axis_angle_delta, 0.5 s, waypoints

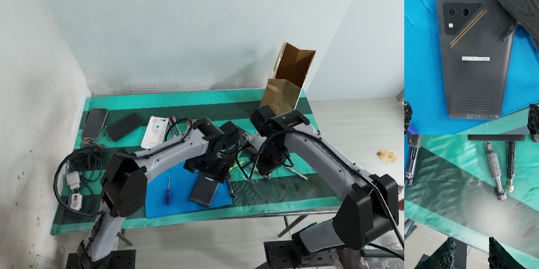R 233 -217 135, 1 -1 -100, 51 -86 1, 30. L 249 -30 79, -1 2 -100, -44 -90 -1, 93. Camera -109 5 864, 56 -3 -83, -6 -100 0

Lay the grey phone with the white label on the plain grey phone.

right position: -1.1 -0.9 0.2; rotation: 0.01 0.99 0.11 0.5; gripper: 3.0
left position: -0.1 -0.6 -2.0; rotation: -0.02 0.28 0.96 0.4; gripper: 9.4
